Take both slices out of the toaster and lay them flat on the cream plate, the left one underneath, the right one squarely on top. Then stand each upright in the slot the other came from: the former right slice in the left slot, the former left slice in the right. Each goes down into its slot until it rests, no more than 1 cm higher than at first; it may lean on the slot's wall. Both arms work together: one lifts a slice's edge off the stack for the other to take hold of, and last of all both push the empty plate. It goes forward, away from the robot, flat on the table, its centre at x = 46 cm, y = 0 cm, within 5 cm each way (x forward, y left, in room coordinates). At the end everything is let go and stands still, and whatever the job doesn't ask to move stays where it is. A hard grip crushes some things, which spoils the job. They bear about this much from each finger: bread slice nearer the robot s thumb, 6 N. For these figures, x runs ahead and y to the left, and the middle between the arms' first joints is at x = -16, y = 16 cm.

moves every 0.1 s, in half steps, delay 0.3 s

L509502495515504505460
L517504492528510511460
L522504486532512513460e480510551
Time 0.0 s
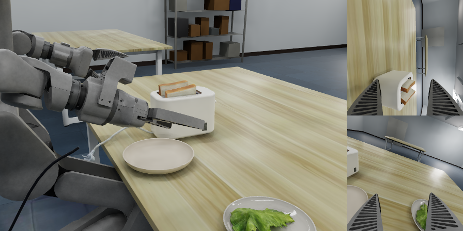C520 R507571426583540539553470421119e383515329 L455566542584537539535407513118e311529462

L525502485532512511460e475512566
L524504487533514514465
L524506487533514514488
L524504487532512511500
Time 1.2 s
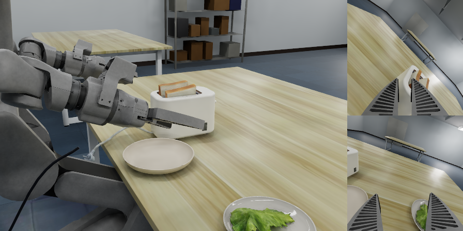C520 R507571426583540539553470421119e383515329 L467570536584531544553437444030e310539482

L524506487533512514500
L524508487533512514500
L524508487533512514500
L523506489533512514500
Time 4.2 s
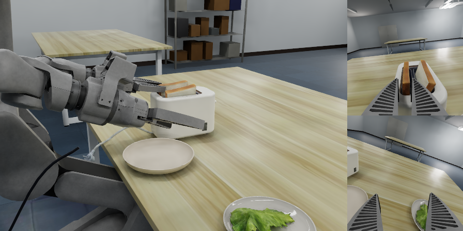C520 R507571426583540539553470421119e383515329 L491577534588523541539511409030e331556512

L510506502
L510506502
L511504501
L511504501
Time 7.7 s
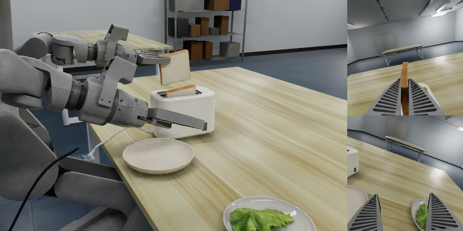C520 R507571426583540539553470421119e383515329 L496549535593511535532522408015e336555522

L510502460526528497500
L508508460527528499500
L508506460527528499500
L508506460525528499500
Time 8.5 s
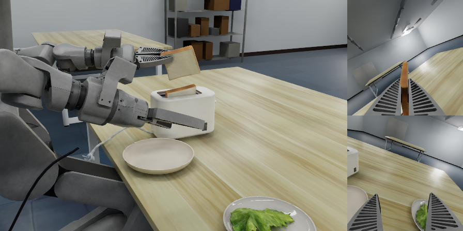C520 R507571426583540539553470421119e383515329 L500548520600498499501554416015e331537541

L511500463528528498500
L511498463526528497500
L510498465526528497500
L509504462529526496500
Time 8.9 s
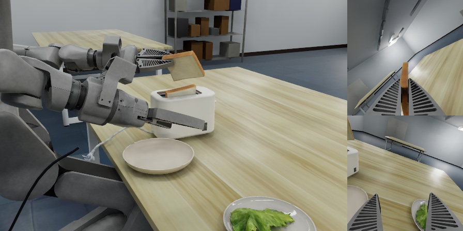C520 R507571426583540539553470421119e383515329 L501549513598498482487566426015e335532548

L507508461529526496500
L500516462528524498500
L496524463530520497500
L490538460532518498500
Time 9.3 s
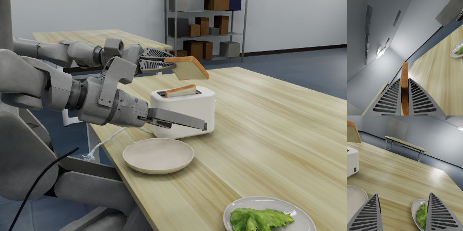C520 R507571426583540539553470421119e383515329 L503550504592502461475580445015e342527555

L485546462532516498500
L480554464530512497500
L477558465528508498500
L482542472521504499500
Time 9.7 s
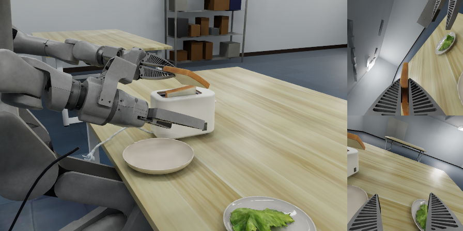C520 R507571426583540539553470421119e383515329 L501558496586511451471590468015e346524558

L479546475521502499500
L475556473523502498500
L474558470521502499500
L474556470521502497500
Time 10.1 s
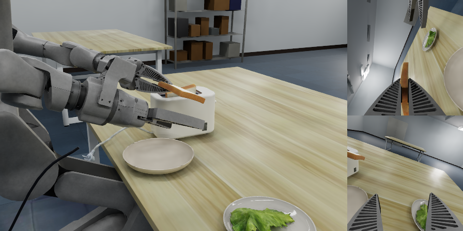C520 R507571426583540539553470421119e383515329 L497567491585518450471594484015e347524558

L474558470523502498500
L475556473523500498500
L475556473523500498500
L474558470522502500500
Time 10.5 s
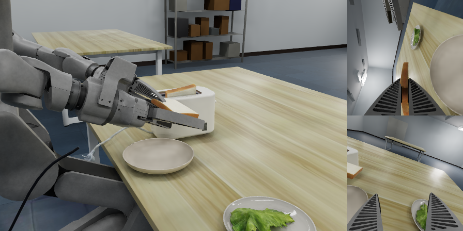C520 R507571426583540539553470421119e383515329 L491581484584526452473596503015e345527556

L477552474521502499500
L487532485512500499500
L488526488510500498500
L486530487512500499500
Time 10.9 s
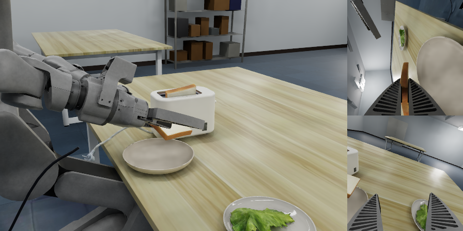C520 R507571426583540539553470421119e383515329 L486592479584532456474595520015e344531553

L486530487511500501500
L492524489509500500500
L493520492507500499500
L494518495
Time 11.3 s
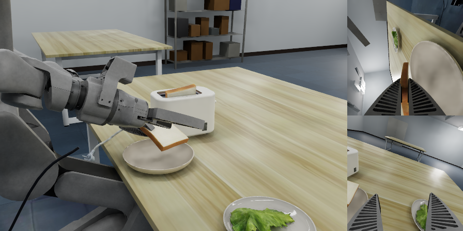C520 R507571426583540539553470421119e383515329 L483598476584535459475593527015e343534551

L494514495504500500500
L495512496
L495512496504500500500
L495512496
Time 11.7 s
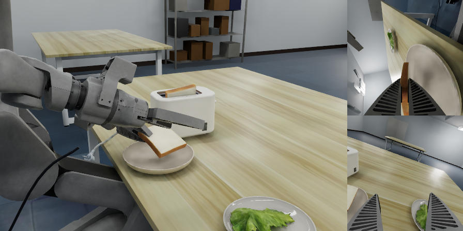C520 R507571426583540539553470421119e383515329 L482600475584536460476592531015e342536550

L495512496504500500500
L495510496
L496506498
L498504499
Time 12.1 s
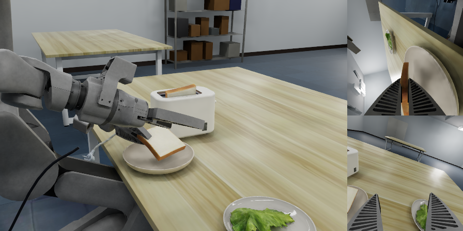C520 R507571426583540539553470421119e383515329 L482602474584536461476591534015e342537549

L500504500
hold
hold
hold
hold
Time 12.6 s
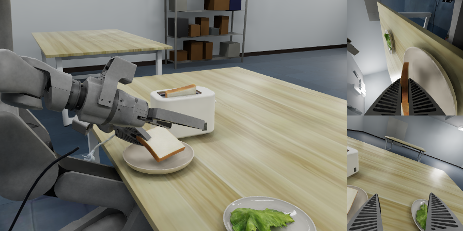C520 R507571426583540539553470421119e383515329 L481603474584537461476591534015e342537548

hold
L500508500
L503514499
L504512497499502497500
L504508497
L502510496
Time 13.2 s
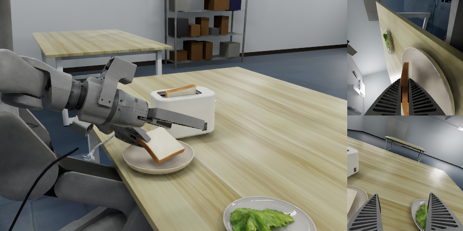C520 R507571426583540539553470421119e383515329 L481605474584537461476591534015e342538548

L503508495
L503506495
L502506496499502497500
L500502496
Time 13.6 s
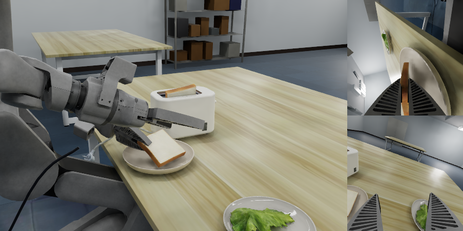C520 R507571426583540539553470421119e383515329 L482607474584536461477591534015e343539547

hold
L500498496
L500498496
L499498497
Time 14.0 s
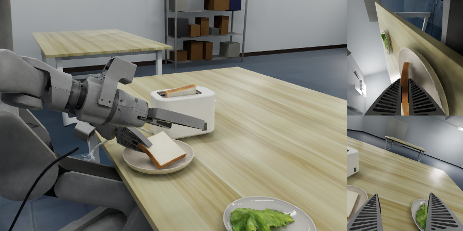C520 R507571426583540539553470421119e383515329 L482608474585536460478591534015e343540547

hold
hold
hold
hold
L496508503512500512516
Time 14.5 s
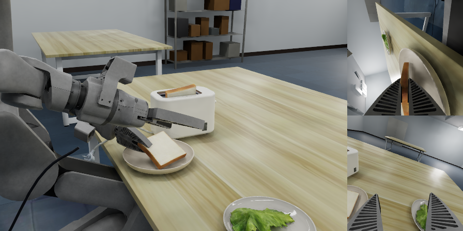C520 R507571426583540539553470421119e383515329 L482608473585535460478591534015e343540547

L494516504522500524516
L485498508518500518510
L474488512513500510500
L457488520506500507500
L451482523
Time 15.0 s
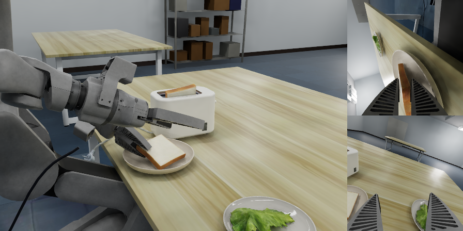C520 R507571426583540539553470421119e383515329 L481611474580547464469585542028e344539548

L460460528489492499500
L474434532477484498500
L487440532470480497500
L494458526470480499500
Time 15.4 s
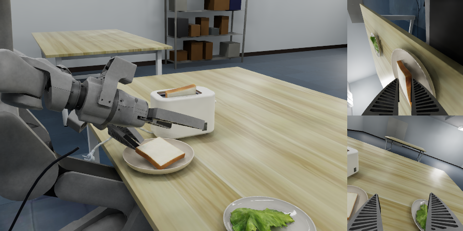C520 R507571426583540539553470421119e383515329 L474604480580549466466584542029e340528553

L507470528468478498500e464502478
L514474527469478496500e463518471
L518478528466478497500
L521474530467478495500
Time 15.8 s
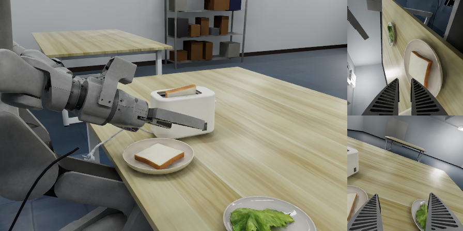C520 R507571426583540539553470421119e383515329 L474593486586541468465591521029e337520555

L523472531469478496500
L523472531469478496500
L521472530469478494500
L521474530469478494500
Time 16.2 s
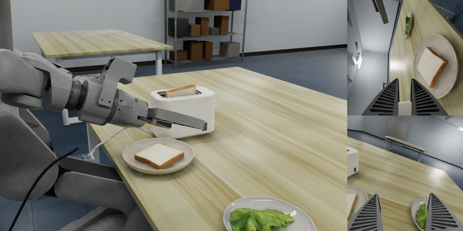C520 R507571426583540539553470421119e383515329 L478587492592530474466594490029e331525549

L520476527468478494500
L518476528468478494500
L516480527469478496500
L515482525469478496500
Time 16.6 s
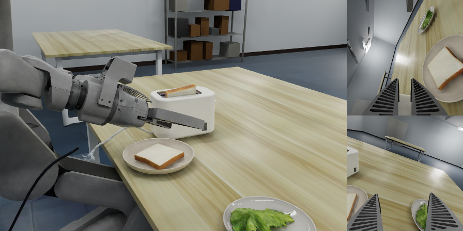C520 R507571426583540539553470421119e383515329 L482582497596521482474590465029e327530543

L514480527469476494500
L513482528469476494500
L511484527468474494500
L509486524469474494500
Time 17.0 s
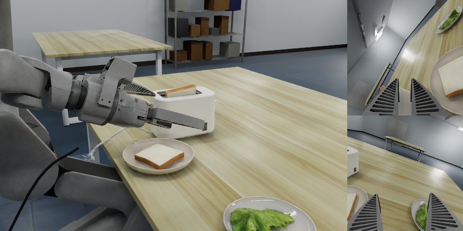C520 R507571426583540539553470421119e383515329 L485578502599516493483580443029e324537535

L506488525469476496500
L506488525469476494500
L505492522469474494500
L502496523469474496500
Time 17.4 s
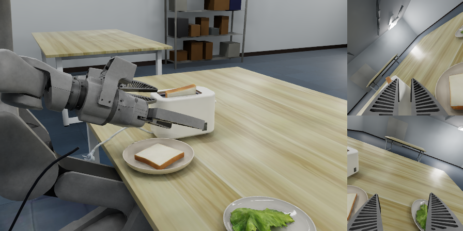C520 R507571426583540539553470421119e383515329 L487576506599512506496568427029e323543526

L502494523469474496500
L503494521469474494500
L503494521471476495500
L502496519477480498500
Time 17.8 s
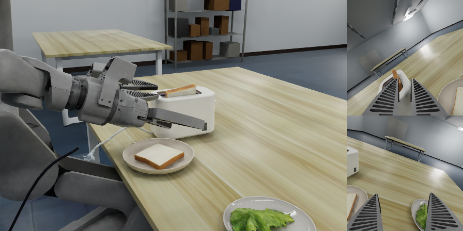C520 R507571426583540539553470421119e383515329 L487574511597512522514548414029e323549513

L502496514481484498500
L500496513481486498500
L501496512481486498500
L501496512484486497500
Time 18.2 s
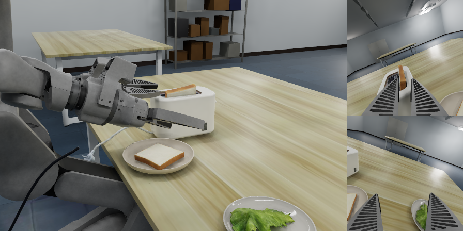C520 R507571426583540539553470421119e383515329 L488573514594514532526535410029e324553503

L502498510486488498500
L502502505491494500500
hold
hold
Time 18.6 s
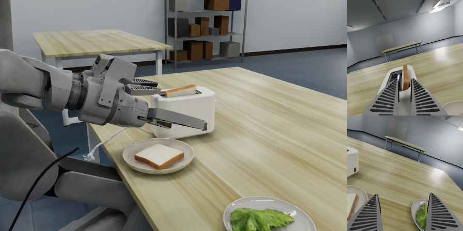C520 R507571426583540539553470421119e383515329 L488573516591516539535524409029e326555496

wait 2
L523514507
L541524513499500497500
L533520514
L530508512
